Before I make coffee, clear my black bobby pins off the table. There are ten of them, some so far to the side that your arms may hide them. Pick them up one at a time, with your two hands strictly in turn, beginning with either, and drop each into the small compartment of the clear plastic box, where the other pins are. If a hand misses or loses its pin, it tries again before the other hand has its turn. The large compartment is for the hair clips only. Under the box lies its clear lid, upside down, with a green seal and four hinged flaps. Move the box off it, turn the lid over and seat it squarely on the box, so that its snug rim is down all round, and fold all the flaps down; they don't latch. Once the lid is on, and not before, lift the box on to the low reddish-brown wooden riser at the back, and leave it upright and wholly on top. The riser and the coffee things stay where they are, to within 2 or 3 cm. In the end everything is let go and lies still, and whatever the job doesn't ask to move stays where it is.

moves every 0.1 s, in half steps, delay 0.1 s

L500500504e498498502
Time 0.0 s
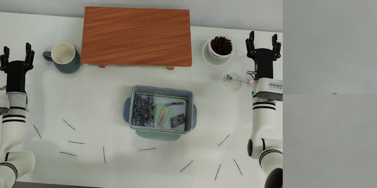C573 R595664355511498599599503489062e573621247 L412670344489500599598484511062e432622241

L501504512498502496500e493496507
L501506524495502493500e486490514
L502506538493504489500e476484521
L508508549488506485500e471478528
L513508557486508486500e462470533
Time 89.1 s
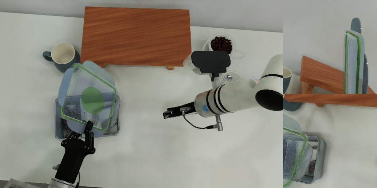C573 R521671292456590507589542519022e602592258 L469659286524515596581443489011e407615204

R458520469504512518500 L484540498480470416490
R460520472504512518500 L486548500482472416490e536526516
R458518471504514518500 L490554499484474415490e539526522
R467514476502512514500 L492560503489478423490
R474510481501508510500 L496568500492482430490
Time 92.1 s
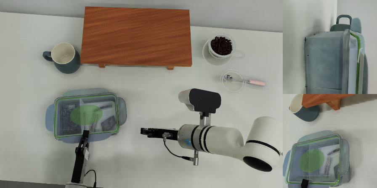C573 R508677283442579520581557510022e602607241 L464689284509515598498401516011e438627207

hold
L498502500500498502514
L498502500500498502508
L498502500500498500506
hold
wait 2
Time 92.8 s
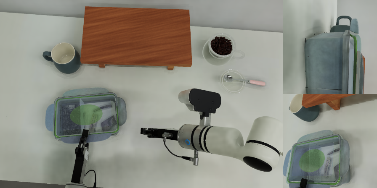C573 R508677283442579520581557510022e602607241 L464689284508516598499401516019e438627207

L502500496
L503500490
L502500486
L502502482
L502508480496500500500
L502514480494500499500
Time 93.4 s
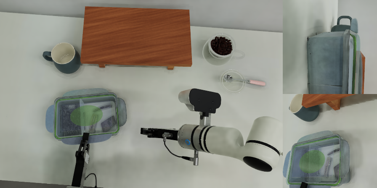C573 R508677283442579520581557510022e602607241 L464690281508517598499401517019e438627205

L501512478492500499500
L501508476490500499500
L498504466490500499500
L497500456490500499500
L494500470494500501500
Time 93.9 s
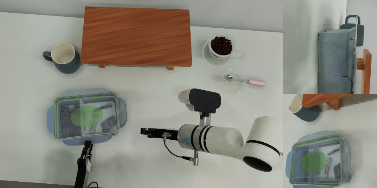C573 R508677283442579520581557510022e602607241 L466691274509524597497403525019e434626201

L495502489
L496502498
hold
hold
hold
R500500500500500500478 L492486499493508507482
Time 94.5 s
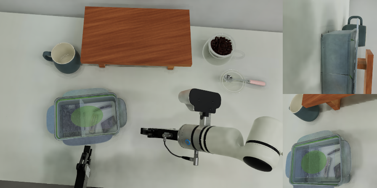C573 R508677283442579520581557510022e602607241 L466691273509525596498403526019e427623200

R500500500500500500478 L484472500487518512482
R500500500500500500488 L462454506478530521491
L453448512472540532500
L458458539466550536500
L463478561461556541500
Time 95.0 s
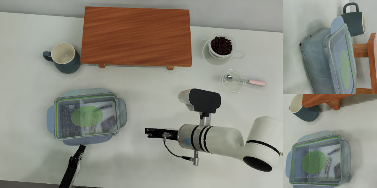C573 R508677283442579520581557510000e601608241 L461682276527549583527414542000e403607211

R482504498 L478490583461558541500
R463510494 L487498590461558541500e479348730
R428516486 L490496604461560543500
R405520483 L491494608463562543500e601314724
R430508486 L495482595477544531500e597358652
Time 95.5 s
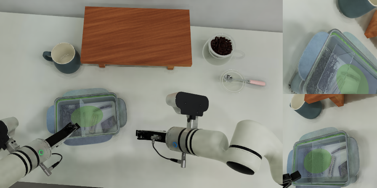C573 R496680281443580520582557509000e594613242 L457686290535583543572447544000e396577251

R420512485 L501474609477546531500e645364634
R449514492 L510476581486532520500
R413514478 L518482584481540524500
R406522487 L510516571471546530500
R384522473 L527524593477548525500
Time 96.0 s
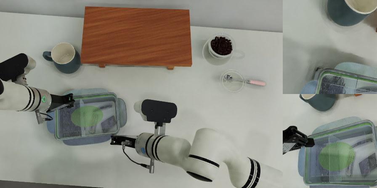C573 R478685278443579520582557509000e578620244 L452685312521597515594476525000e424559275

R426528485e442502521 L527544541480534516500
R463536490e477494523 L514550512485522512500e563596503
R497546508 L507546493491510505500e534570496
R503548510 L515538488
R499536510 L508530479
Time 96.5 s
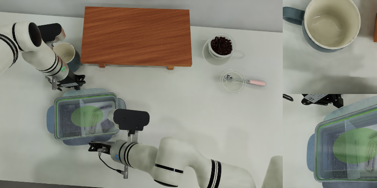C573 R468694276442579520581557510000e568622247 L455694319514599502598486511000e443573279

R498524514e495488527 L502522482
R498514514e496482535 L502516484
R502510520 L504514485
R504506514 L505508491
R503504506 L504502496
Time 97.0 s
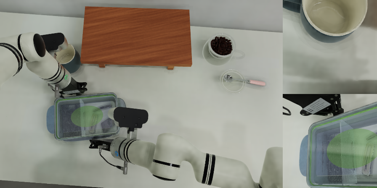C573 R468698279442579520581558509000e567620250 L455698316513599502598486511000e443576279

R503500494 L503498506
R504496483 L500494516
R504470479 L498478518
R504446485e515486520 L497464512
R502460496e511484523 L499470510
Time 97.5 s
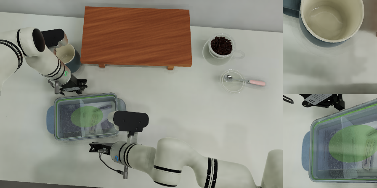C573 R468692275442579519581558508000e568620249 L455694318514599501598486511000e443576279

R505490505 L499486508
R504502504
R504502504
R504502504
hold
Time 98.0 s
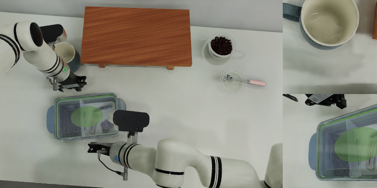C573 R468691275442579520581557509000e569619251 L455693319514599502598486511000e442572279

hold
hold
R505490507502502502540 L495488495507496495540
R510478517506506503540 L491478489513494488540
R518472530511510507540 L480456484524488481540
R525470537513514511534 L472442481535482476534
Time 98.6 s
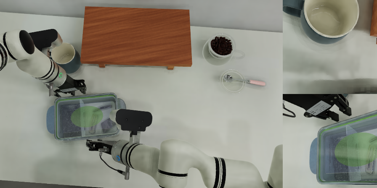C573 R470687278441576525580559510041e572619249 L455689316522597511597477511041e431567276

R534472548516518512521 L453452461541474469521
R539470554518518514510e542506461 L442478456539472469510
R526484533511512507500e528500483 L423498459524474485500
R529496539513512507500 L442508451522478481500
R515496526511508507500 L451506461520484484500
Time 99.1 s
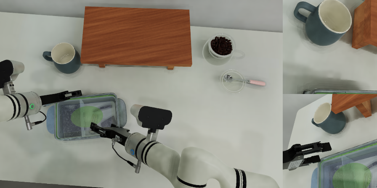C573 R476681289438566542575566509061e580621242 L451679310541580544586450512062e395570252

R533504540511512507500 L453520439518482480500
R520500530509508507500 L466512450518484484500
R528508533509510505500 L464522432518482480500
R524506535511512509500 L469510441527482473500
R526510535509512507500 L477530438515484476500
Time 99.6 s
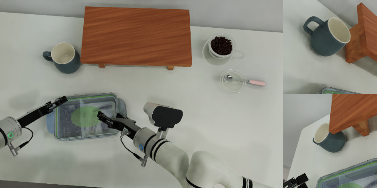C573 R482681298438557554572569509061e581623234 L440679302545560566576435507062e387591216

R519514522507510505500 L496536452508488483500
R505522511504506504500 L506526485505494491500
R496534500 L507536493499496494500e522528499
R492528499e484506498 L512528501
R488522499e484504502 L515522504
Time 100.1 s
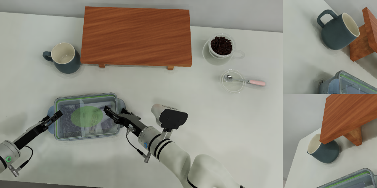C573 R484687301439554558570571507061e578626226 L439687296546555570571430509062e397604200

R488518499 L516516502
R488516497 L514518502
R494518501 L508520501
R496522500 L506522501
R492528499 L510526503
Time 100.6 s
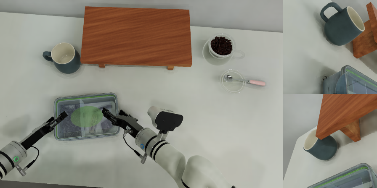C573 R482692301439554558571570509062e574627225 L441693296546555570570429509062e400608201

R488532497 L515530504
R490520497 L512518503
R494504499 L508506503
L502500502
hold
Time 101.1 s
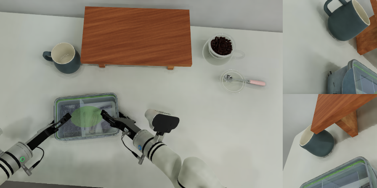C573 R481696300439554558570571508062e570628223 L443697296546555570570429509062e403611202

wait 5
R496500500500500500495 L504500500500500500495
R492502499500500500495 L508502501500500500495
R490502497500498500490 L510502501500500500490
R485500494500498502490 L514500500500502500490
R487500493498498502495 L514500500500502500495
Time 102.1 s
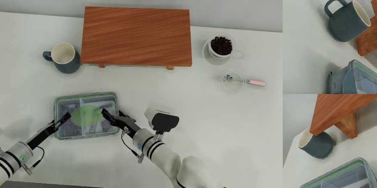C573 R481697302440554559571570508058e570628224 L443697297545555571570430509058e403611202

R487500491498498502495 L514500498500502500495
R489488489498498502495 L516488496500504498495
R489474489498498502505 L516474496500504498505
R487450493 L514450498
R488434497 L514434500
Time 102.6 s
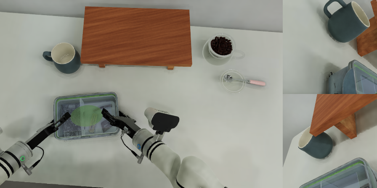C573 R481693301441556558571570506057e573627227 L443693297544556570571430510058e400608202

R493418505 L519420510
R499408512e546474561 L526410517
R509404529502498502500e547466571 L536406536502506498500
R517408540 L544410547502508498500
R522410548502498504500 L549410559504510500500
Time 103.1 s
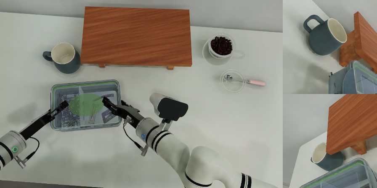C573 R485673308442556559572570505057e583620239 L447673303545555570571430510057e390596208

R522414550504498504500 L551414558504510500500
R527426557504500502500 L556426566502510500500
R532438565 L561438573502510498500
R539460572502500502500 L566456585504510498500
R541478576502502502500 L571474588504510498500
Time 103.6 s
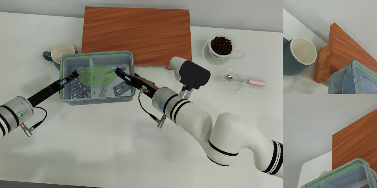C573 R496659324443555561572570504056e592608253 L457660321548555568571430507057e387586231

R544490579 L575486590502508498500
R546492581500502504500 L575488592502508498500
R546492581502502504505e509458529 L577488592502510498500
R546492581502502502500e502456532 L579488587502510496505
R546494581500504502505 L581488587504510496500e574498582
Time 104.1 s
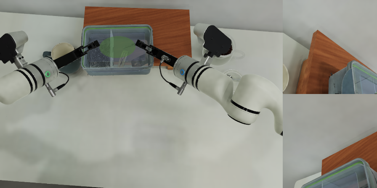C573 R509660344445555563571570501053e595595262 L470660344550556566572431504054e399585255

R546490585 L583490585502510496505
R540488580504502502500 L579492573502510498500
R535482578506504501500e467448542 L574490568502508496500
R514502547 L553512538500506496500
R497518523 L540530511500506496500e550520518
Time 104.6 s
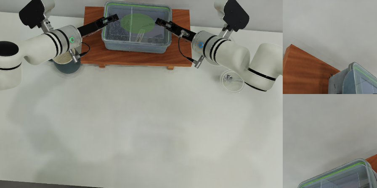C573 R522661362449555566572569498050e591585270 L482661363553555565572430501050e415586269

R484528500 L526534495e533520506
R483522496 L524520495497500492500
R483510494 L523506493
R481500492 L521502491
R483500492 L521500489
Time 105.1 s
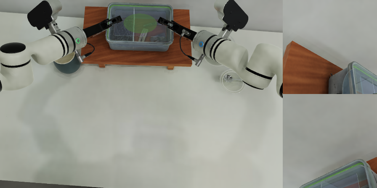C573 R523666363449555566572569498050e587587271 L482666364553554565572430500050e421589270

R483500492 L521500489
R481498492 L521500489
R481498492 L521500489
R483500492 L521498489
R483500490 L521498489
R481498492 L521500489
R481500492 L521500489
R483500492 L521498489
R483498490 L521498489
R481498490 L521500489
R487502491498496504514 L517502490498504498514
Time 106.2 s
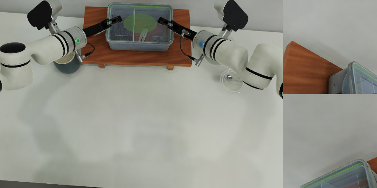C573 R523666363449555566572569498050e587588271 L482666364553554565572430500050e421589270

R491504491498496504512 L513504488498504498513
R497500492500498502508 L505500491500504498509
R507498495 L495498495
R516494496 L486492498
R524488499 L476488501
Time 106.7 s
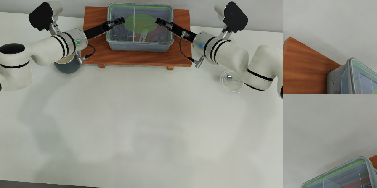C573 R522666362447554565571571499062e590586270 L484666362555554563571429499062e419588269

R544478497 L454478499
R557470491 L439472493
R569460454 L428458456
R569452415 L426452418
R564468414 L428460422
